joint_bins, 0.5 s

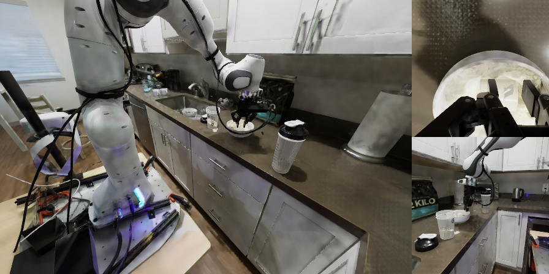R joints -1 11 -9 -122 19 139 -72, 586 -80 283, 13 15 -98, -75 66 0, 32. Camera -26 -493 628, 56 65 -51, 76 -65 1

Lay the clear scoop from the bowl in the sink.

128 128 129 128 127 128 129 0
